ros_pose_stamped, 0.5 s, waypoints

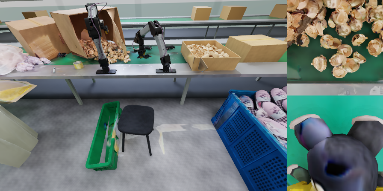R 296 -59 716, -7 -4 -100, 95 -32 -6, 35. L 273 351 983, 45 1 -89, 2 -100 0, 94. Camera -1021 -105 1273, 75 2 -67, 1 -100 -2
right_pose: {position: {x: 0.2957, y: -0.0594, z: 0.7159}, orientation: {x: -0.812, y: -0.582, z: 0.043, w: 0.004}}
right_gripper: {position: 0.0347}
left_pose: {position: {x: 0.2730, y: 0.3510, z: 0.9827}, orientation: {x: -0.973, y: -0.009, z: -0.230, w: 0.004}}
left_gripper: {position: 0.0944}

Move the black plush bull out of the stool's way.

right_pose: {position: {x: 0.3007, y: -0.0389, z: 0.6921}, orientation: {x: -0.828, y: -0.560, z: 0.009, w: 0.000}}
right_gripper: {position: 0.0200}
